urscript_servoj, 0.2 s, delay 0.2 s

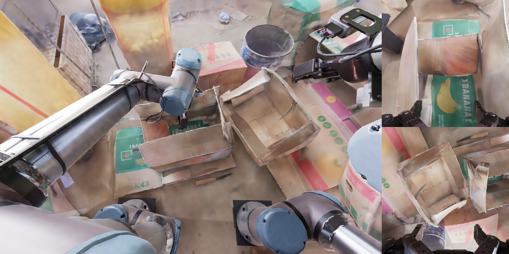R joints -72 -54 -111 -78 83 18, 374 -305 616, 48 2 -88, 0 100 2, 88. L joints -102 -94 -115 -71 99 67, 401 68 324, -12 17 -98, 98 20 -9, 88. Camera 75 0 941, 43 2 -90, 2 -100 -2
servoj([-1.2540, -0.9365, -1.9443, -1.3545, 1.4400, 0.3075]) # right
rq_move(0) # right
servoj([-1.7796, -1.6344, -1.9994, -1.2368, 1.7195, 1.1705]) # left
rq_move(0) # left

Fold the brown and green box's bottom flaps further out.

servoj([-1.6437, -1.7032, -1.8474, -1.6958, 1.4239, 1.3334]) # left
